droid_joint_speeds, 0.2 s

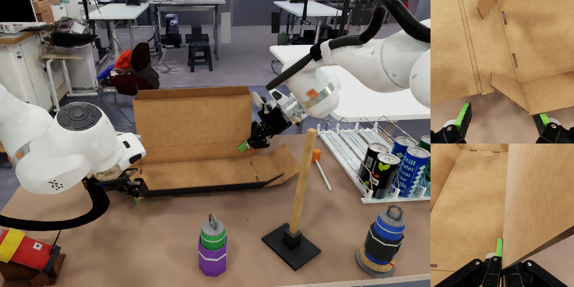R joints -1 40 17 -88 50 123 -115, 681 -102 43, -5 78 -62, 100 8 3, 4. L joints -26 -3 10 -151 45 169 -46, 482 250 27, 42 2 -91, -18 -98 -10, 84. Camera -149 53 564, 85 -7 -52, -8 -100 0

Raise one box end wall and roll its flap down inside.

[0.00, 0.00, 0.00, 0.00, 0.00, 0.00, 0.00, 1.00, -0.01, 0.00, 0.00, 0.00, 0.00, 0.00, -0.01, 0.00]
